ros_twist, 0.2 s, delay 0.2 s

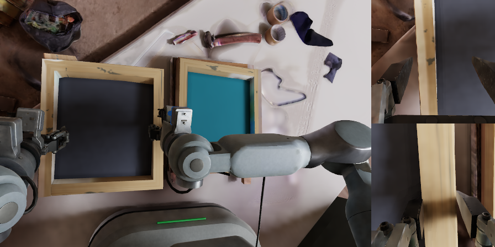R 337 76 198, 26 8 -96, 0 -100 -8, 37. L 324 363 296, 37 -1 -93, -4 -100 0, 69. Camera 294 198 940, 7 -28 -96, 0 -96 28

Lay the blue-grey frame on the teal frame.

right_twist: {linear: {x: 0.024, y: -0.268, z: -0.002}, angular: {x: -0.01, y: 0.03, z: -0.05}}
right_gripper: {position: 0.000}
left_twist: {linear: {x: 0.000, y: 0.000, z: 0.000}, angular: {x: 0.00, y: 0.00, z: 0.00}}
left_gripper: {position: 0.070}
